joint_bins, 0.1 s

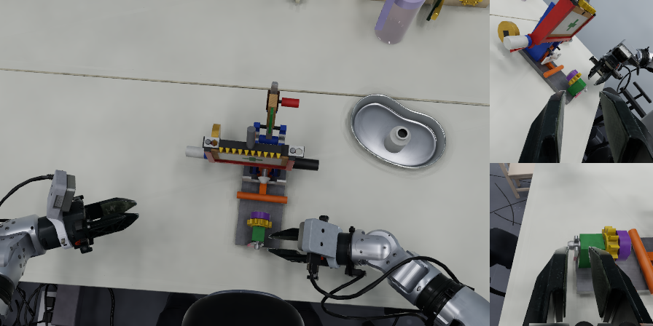R joints -29 -73 51 -23 47 -1 35, 194 -41 70, 8 92 -38, 100 -9 -1, 18. L joints -5 93 -29 2 -100 7 -72, 223 182 137, 33 -94 -10, -69 -32 65, 30. Camera 68 2 925, 29 1 -96, 5 -100 0

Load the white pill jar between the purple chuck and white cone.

132 124 126 131 131 123 127 61 132 123 136 131 130 128 129 93
